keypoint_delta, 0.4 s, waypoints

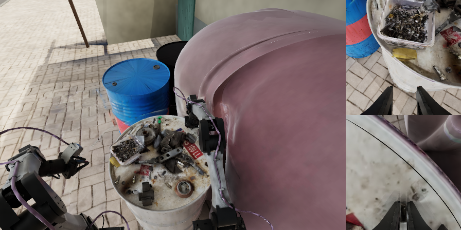R 107 818 684, -3 98 21, 100 1 7, 6. L -404 672 369, 50 67 54, 77 -6 -64, 23. Camera 834, -1 72 70, 100 2 0

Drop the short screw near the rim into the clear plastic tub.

R501465489506501499494501498 L500499501496503500503502495
